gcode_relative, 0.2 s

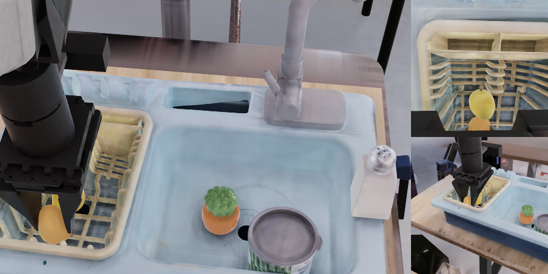R 344 40 58, 12 1 -99, 1 -100 0, 27. Camera -9 -156 603, 66 8 -75, 12 -99 0

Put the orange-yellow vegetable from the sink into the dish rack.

G91 G1 X-0.3 Y0.1 Z-0.4 A0.0 B0.0 C0.0 S40.4
